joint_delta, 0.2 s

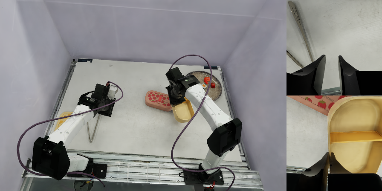R joints 28 103 100 -68 7 15, 333 -134 174, 34 3 -94, 20 -98 4, 3. L joints -16 76 58 -42 0 0, 291 224 121, 48 -13 -87, -26 -96 0, 25. Camera -123 32 950, 54 0 -84, 5 -100 3

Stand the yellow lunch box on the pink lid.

R519550551534463348497 L500500500500500500501
